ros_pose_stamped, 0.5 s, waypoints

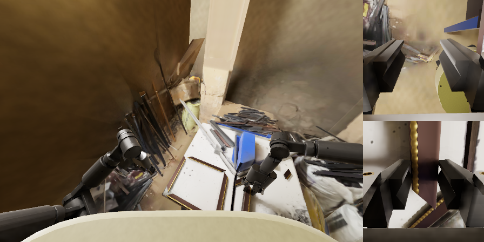R 407 -383 138, 0 0 -100, 50 87 0, 28. L 498 191 186, 16 -7 -99, -43 -90 -1, 38. Base. Camera 113 -1 840, 80 -1 -60, -1 -100 1
right_pose: {position: {x: 0.4072, y: -0.3827, z: 0.1383}, orientation: {x: 0.260, y: 0.966, z: 0.000, w: 0.001}}
right_gripper: {position: 0.0276}
left_pose: {position: {x: 0.4980, y: 0.1907, z: 0.1856}, orientation: {x: 0.972, y: -0.217, z: 0.084, w: 0.015}}
left_gripper: {position: 0.0375}
base: {forward: 0.0000, left: 0.0000, turn_left: 0.000}

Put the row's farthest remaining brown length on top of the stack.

right_pose: {position: {x: 0.4076, y: -0.3821, z: 0.1290}, orientation: {x: 0.258, y: 0.966, z: 0.003, w: 0.001}}
right_gripper: {position: 0.0382}
left_pose: {position: {x: 0.4981, y: 0.1908, z: 0.1856}, orientation: {x: 0.973, y: -0.217, z: 0.084, w: 0.015}}
left_gripper: {position: 0.0385}
